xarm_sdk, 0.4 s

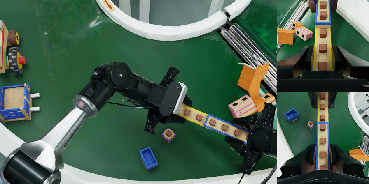R 346 -140 182, 38 56 -74, 92 -21 32, 31. L 375 -24 177, 7 -75 -66, -92 20 -32, 31. Camera 10 22 1019, 42 9 -90, 20 -98 0
right.set_servo_cartesian([346.4, -140.0, 182.2, 156.7, -36.7, 91.4])
right.set_gripper_position(373)
left.set_servo_cartesian([375.0, -23.7, 176.8, -154.0, -42.6, -120.7])
left.set_gripper_position(371)

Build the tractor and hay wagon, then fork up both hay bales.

right.set_servo_cartesian([346.6, -145.2, 170.0, 158.7, -34.7, 90.7])
right.set_gripper_position(0)
left.set_servo_cartesian([365.8, -33.6, 196.9, -151.5, -44.1, -123.2])
left.set_gripper_position(0)
